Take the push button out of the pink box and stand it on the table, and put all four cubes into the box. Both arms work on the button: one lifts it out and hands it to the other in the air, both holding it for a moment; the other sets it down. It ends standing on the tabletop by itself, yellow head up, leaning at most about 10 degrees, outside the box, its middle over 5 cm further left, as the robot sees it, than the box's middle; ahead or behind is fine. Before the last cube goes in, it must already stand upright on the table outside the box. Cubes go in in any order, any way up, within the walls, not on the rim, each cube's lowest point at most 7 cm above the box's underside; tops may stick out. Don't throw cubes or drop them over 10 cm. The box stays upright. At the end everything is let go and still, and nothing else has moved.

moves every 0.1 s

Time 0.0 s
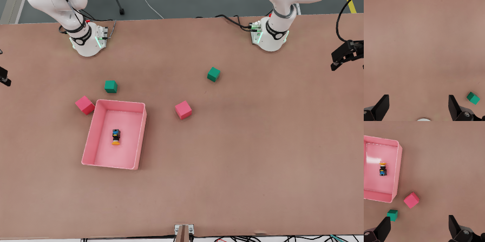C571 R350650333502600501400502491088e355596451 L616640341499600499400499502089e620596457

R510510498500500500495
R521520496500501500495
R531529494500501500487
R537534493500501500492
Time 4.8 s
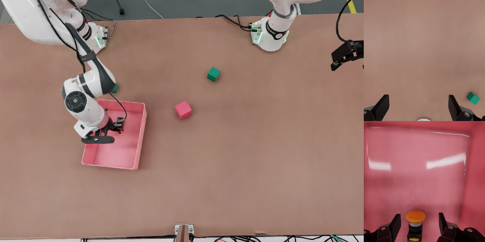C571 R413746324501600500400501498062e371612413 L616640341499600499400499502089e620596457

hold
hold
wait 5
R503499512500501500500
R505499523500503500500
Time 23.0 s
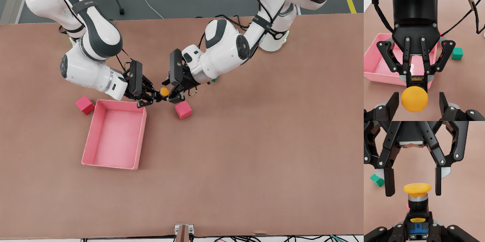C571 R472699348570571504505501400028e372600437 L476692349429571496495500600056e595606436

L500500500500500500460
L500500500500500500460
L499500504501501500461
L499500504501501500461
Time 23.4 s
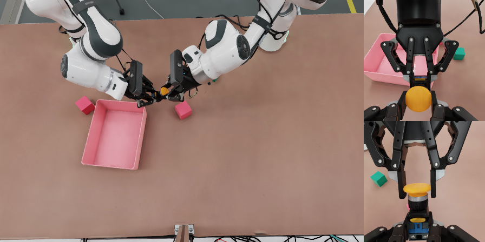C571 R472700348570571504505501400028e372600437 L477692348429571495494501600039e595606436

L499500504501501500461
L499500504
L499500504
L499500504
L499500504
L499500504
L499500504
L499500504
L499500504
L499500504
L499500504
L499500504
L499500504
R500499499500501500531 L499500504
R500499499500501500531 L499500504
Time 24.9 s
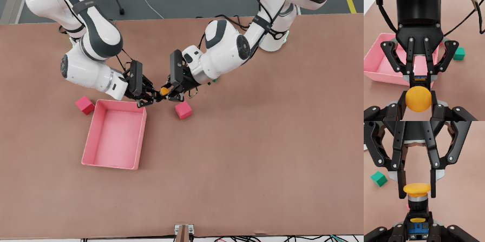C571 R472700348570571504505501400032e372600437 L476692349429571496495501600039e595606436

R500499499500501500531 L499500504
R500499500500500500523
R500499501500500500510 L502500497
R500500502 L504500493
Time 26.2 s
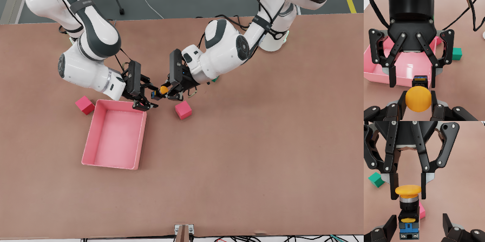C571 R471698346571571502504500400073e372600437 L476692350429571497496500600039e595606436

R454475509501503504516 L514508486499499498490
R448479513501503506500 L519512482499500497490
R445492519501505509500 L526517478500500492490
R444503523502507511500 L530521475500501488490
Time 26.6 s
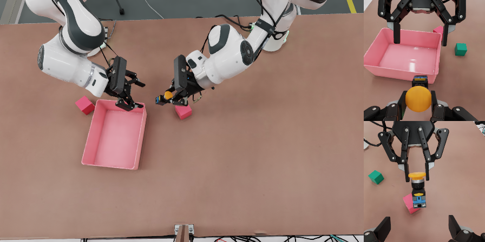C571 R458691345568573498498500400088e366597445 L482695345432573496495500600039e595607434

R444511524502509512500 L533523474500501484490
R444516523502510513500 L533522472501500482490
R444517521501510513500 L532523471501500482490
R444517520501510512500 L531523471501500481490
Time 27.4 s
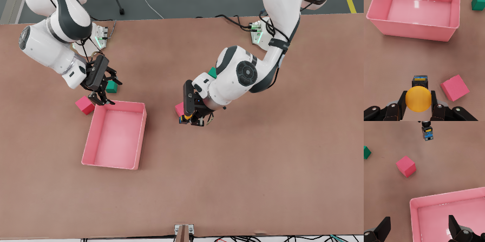C571 R429699350551585489476502403088e360595460 L503709329458591499497499600039e593613426

R445515519502511512500 L527532474500499480490
R446514519503511512500 L526534474500499480490
R446514519503510512500 L523537476499499480490
R447514519503510512500 L522540478499499479490
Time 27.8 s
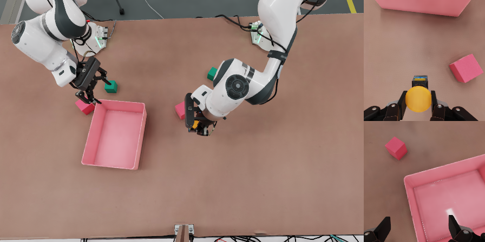C571 R416703352542590486465502406088e358595465 L510718324472596500497499600039e589618421

R448514519503510512500 L520541480499498479490
R448515519504511512500 L516540483499498480490
R448515519504511512500 L513538485498498481490
R448514520505510511500 L511537486498499482490
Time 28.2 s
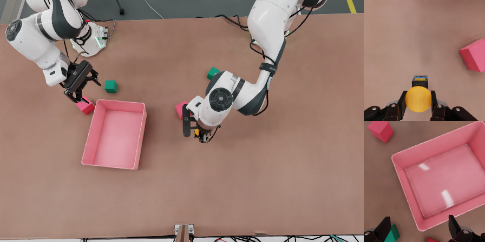C571 R400708355530594485453501412088e358596469 L514733320489599502497498600039e583627415

R449515520505510511500 L509533489498499486490
R449516520506510511500 L508529490497499490490
R450517520506510511500 L508526491497498492490
R453521520506510511500 L508521491497498494490
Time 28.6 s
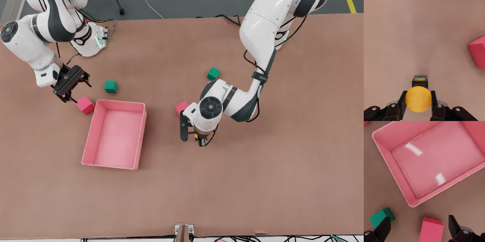C571 R386714357521597487443501418088e359596470 L515743320496600503497496600039e579633412

R456526520507510511500 L507517491496498495490
R459529519507510511500 L506515492496499495490
R465536516507510510500 L505511492496499495490
R470542511508510510500 L505509493496499495490
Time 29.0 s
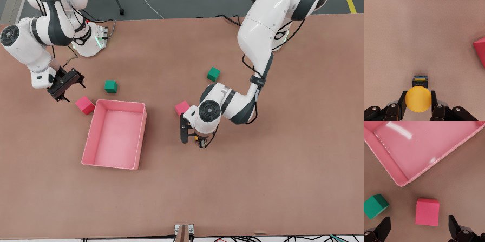C571 R375721361511599491433501425088e360596469 L515748319496600503497496600039e578636411

R475544508507509509500 L505506492496499496490
R482543505507507508500 L505503493496499496490
R488539503506506507500 L505503493496499496490
R492534502506504506500 L505503494496499496490
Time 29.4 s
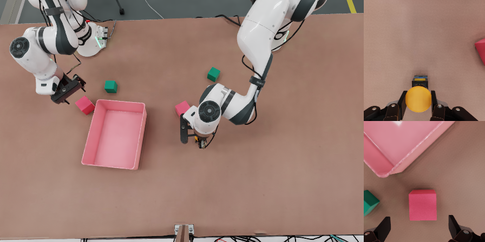C571 R370732363505600497427501432088e361595460 L515749319496600503497497600039e578636411

R494528501505503505500 L505503494496499496490
R495518500503502504500 L506503494496499496490
R495515499502500503500 L506503494497499495490
R496512499501499503500 L506503495497499495490
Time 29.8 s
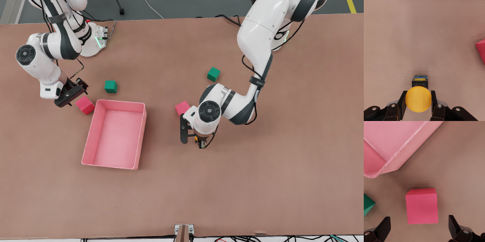C571 R369738363503600499424502435088e361596453 L515749319496600503497497600039e578636411

R496512499501499503500 L506503495497499495490
R497513499501499503500 L506503495497499495490
R497514500501498503500 L506503495497499495490
R497515500501498503500 L506503495497499495490
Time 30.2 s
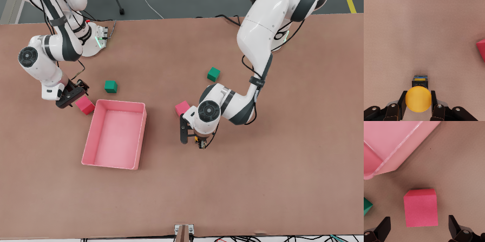C571 R369740362502600499424501435088e360596451 L515749318497600502496498600039e578636411

R497512500501498502500 L505503496497499496490
R497509501 L504503497498499497490
R496506501 L505503497
R497504500500498502500 L505503497
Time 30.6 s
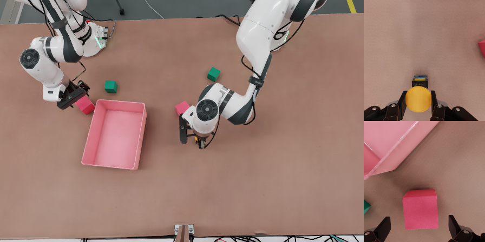C571 R369742363502600500424502435088e360596449 L515749318498600501496499600039e578637411

R497504500500498502500 L505503497
R497504501501498502500 L505503497
R497504501501498502500 L505503497
R497504502501498502500 L504503497
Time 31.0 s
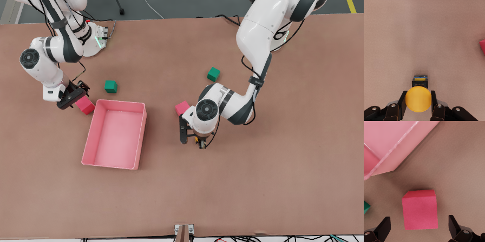C571 R369742362502600499424501435088e360596449 L516749318499600501496499600039e578637411

R497504502501498502500 L503503498
R497504502501498502500 L503503498
R497504502501498502500 L503503498
R497504502501498502500 L502503498
R497504501 L502503499
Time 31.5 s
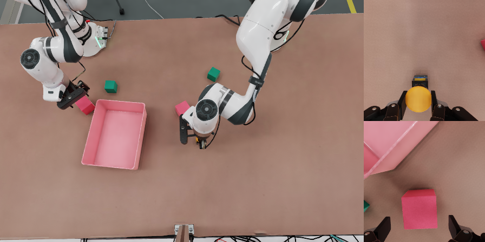C571 R369742362501600500425501434088e360596448 L516749317500600500495500600039e578637411

R498503501 L501503500
L501503500
L501503500
L501503500
L501503500
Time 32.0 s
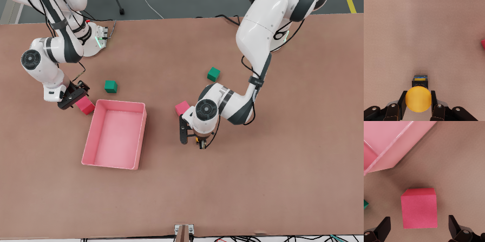C571 R368743363501600500425501434088e360596447 L516749317500600500495500600039e578637411

R501511499500498501500 L501503500
R501520498 L501503500
R501524499500497500500 L501503500
R501527500 L501502500
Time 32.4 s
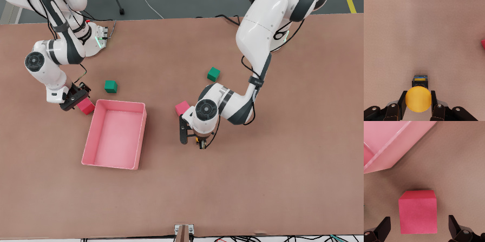C571 R369747362500600500427500432088e359597443 L516749317500600500495500600039e577637411

R500524501 L501502500
R500520501 L501502500
R500516500 L501502500
R499512500 L501502500
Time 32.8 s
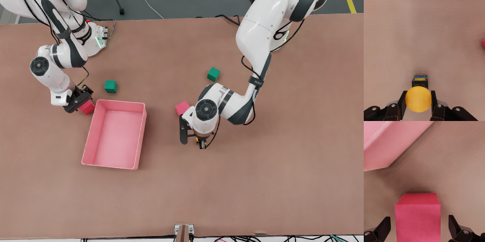C571 R369753363500600500427500431088e359599437 L516749317500600500495500600039e577637411

R499510499 L501502500
R498509499 L501502500
R498510499 L501502500
R498509499 L501502500
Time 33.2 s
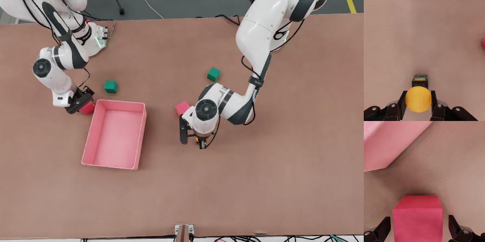C571 R369756363500600500427500431088e358600434 L516749317500600500495500600039e577637411

R497506500 L501502500
R497504500 L501502500
R496501500 L501502500
R496500499 L501502500
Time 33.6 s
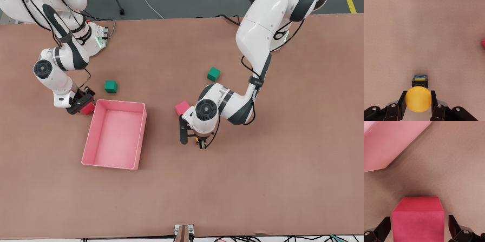C571 R370757363501600500427501431088e358600432 L516749317500600500495500600039e577637411

R496500500 L501502500
R496500500 L501502500
R496500500500501500460 L501502500500500500531
R496500500500501500460 L501502500500500500531
R496500500500500500460 L501502500500500500531
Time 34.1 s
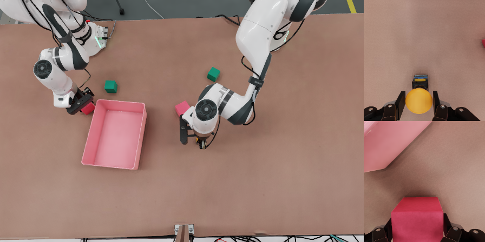C571 R370757362501600500427501431064e358600432 L517750317501600500495500600052e577637411

R496500501500500500460 L500501500500500500524
R497500501500500500460 L497497500500500501511
R497501501500500500460 L496493500
R497501501500500500460 L496491500
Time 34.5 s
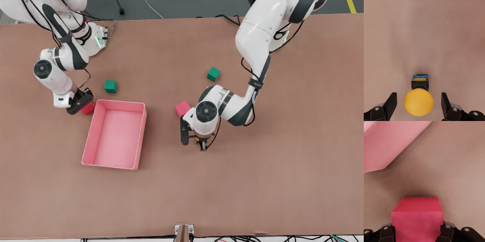C571 R369757362501600500427501432057e358600432 L518752317501600500495500600070e577638410

R497501501 L496492500
R497501501 L496492501
R497501501 L496492501
R497501501 L496492501
R497501501 L496492501
R498501501 L496492501
L496492501
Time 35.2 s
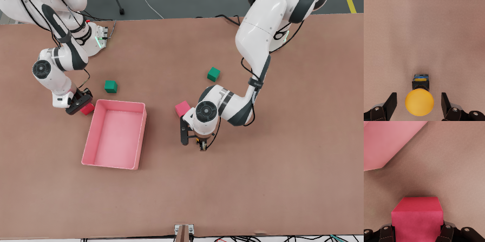C571 R369757362501600500427501432057e358600432 L517751317501600500495500600070e577638410

L497493501
L498494502
L499496503
L500497504
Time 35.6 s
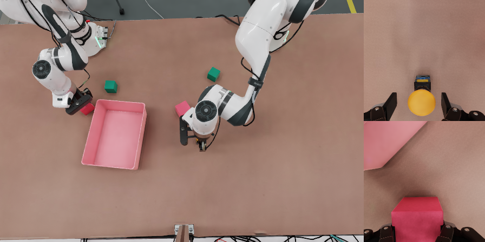C571 R368757362501600500427501432057e358600432 L517750316501600499495501600070e577638410

L500497504
L500498504
L500498504
L500499505
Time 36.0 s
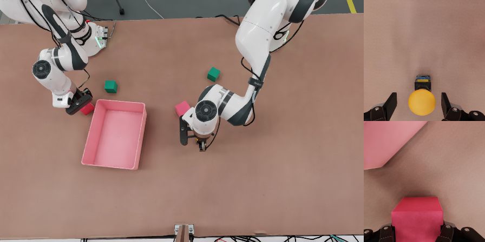C571 R368757362501600500427501431057e358600432 L517750316501600499495501600070e577638410

L500499505
L500499505
L501499504
L501499504
L501499504
L501499504
L501499504
L501499504
L501499504
L501500504
L501500503
